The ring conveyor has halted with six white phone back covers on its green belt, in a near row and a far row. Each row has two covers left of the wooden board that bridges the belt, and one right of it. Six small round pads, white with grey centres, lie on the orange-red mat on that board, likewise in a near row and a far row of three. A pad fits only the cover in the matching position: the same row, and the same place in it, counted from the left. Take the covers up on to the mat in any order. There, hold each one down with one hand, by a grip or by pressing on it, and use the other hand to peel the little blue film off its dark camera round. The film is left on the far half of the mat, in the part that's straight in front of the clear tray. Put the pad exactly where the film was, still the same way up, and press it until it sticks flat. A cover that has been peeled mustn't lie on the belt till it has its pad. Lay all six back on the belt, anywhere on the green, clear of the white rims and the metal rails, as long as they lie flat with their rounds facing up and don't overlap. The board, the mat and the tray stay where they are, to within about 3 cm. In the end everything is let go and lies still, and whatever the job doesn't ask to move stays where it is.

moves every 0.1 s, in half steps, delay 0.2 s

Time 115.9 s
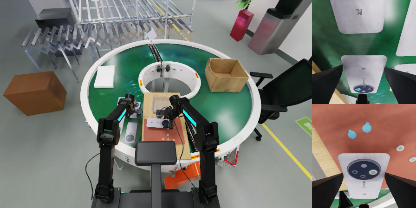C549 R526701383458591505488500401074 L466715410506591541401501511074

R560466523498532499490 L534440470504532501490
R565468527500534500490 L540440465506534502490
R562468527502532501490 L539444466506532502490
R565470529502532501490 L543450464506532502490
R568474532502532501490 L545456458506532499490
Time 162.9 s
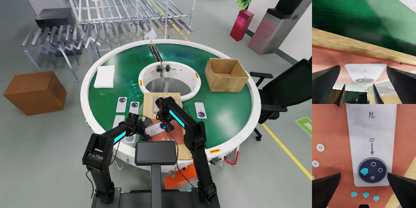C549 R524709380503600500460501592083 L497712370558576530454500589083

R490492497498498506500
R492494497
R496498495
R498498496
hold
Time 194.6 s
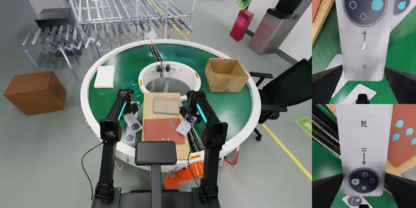C549 R566700387504600503419501559074 L460710399494600507421499439074

R549498503500478503490 L524478488502472501490
R570502506502478501490 L533474485503468502490
R546500504502484501490 L523476489503480502490
R539504504500482503490 L523476489503478502490
R548510505500478503490 L524478488503472502490
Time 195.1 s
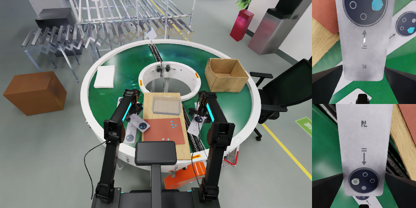C549 R583702388503600504412501547074 L470708396493600505435499424074

R565514505502480501490 L533478485503470502490
R567516506503478502490 L543478482502464501490
R560520509503476502490 L547476479502460501490
R537512507502482504490 L529484484500468503490
R530516507502482504490 L532492479500466503490
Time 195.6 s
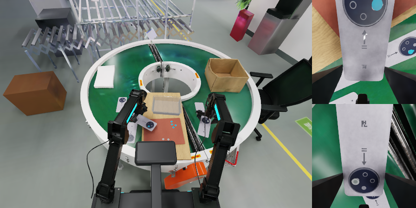C549 R597707388503600504407502536074 L478705393492600505450500414074

R531522508503482502490 L541490478500458503490
R529530508503482502490 L549490476500456503490
R525532506502484504490 L547492475500458503490
R512530504502486504490 L536498477500464503490
R502530501502488504490 L527500483500466503490
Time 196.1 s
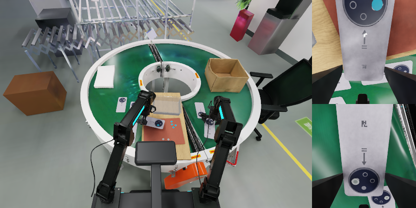C549 R608715390503600505402502521074 L491705389491600503480501402074

R496514502502492504490 L513498489500478503490
R492512504502496504490 L507502490499482502490
R492514504 L506506492499482502490
R493510503 L505504494500488503490
R492508501 L502504497
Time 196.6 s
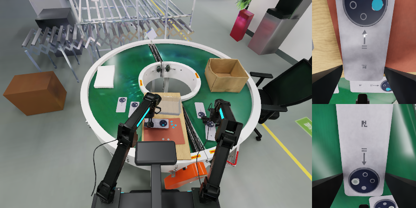C549 R610722390503600505401502515074 L497707386490600501500501400074

R492506501 L497504500
R492506501 L496500502
R493506503 L496498502
R492506501 L496498502
R492504501 L496492502
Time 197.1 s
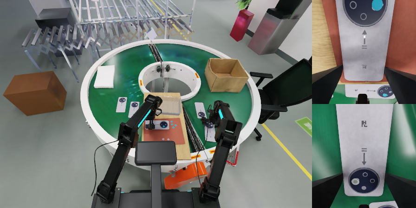C549 R610725389503600505401502515074 L498712385489599499504499400074

R492502501 L496494502
R492504501 L496500502
R492502501 L498496503
R493500503 L498496503
R492502501 L498496503
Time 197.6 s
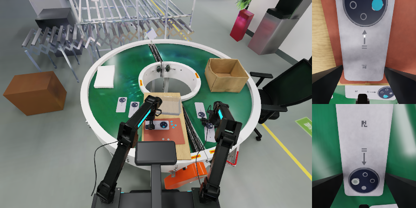C549 R610727389503600505401502515074 L498712385490599500504500400074

R492502501 L498496503
R492500501 L498496503
R493500503 L498496503
R493500503 L498496503
R492500501 L498496503
R492500501 L498496503
R493500503 L496498502
R493500503
R493500503
R494500501
R494500501
R494500501
R494500501
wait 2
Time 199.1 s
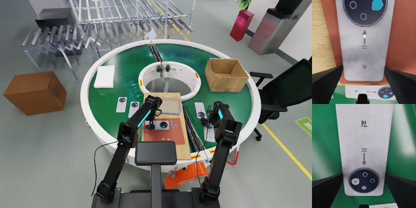C549 R609727390501600506401500515074 L498712385489599500504500400074

hold
R501500498498500499514 L497500500500500500514
R501500498498500499511 L497500500500500500511
R502500497498500499508 L497500500500500500508
R507500497 L501500496
R506500499 L502490494497500483500
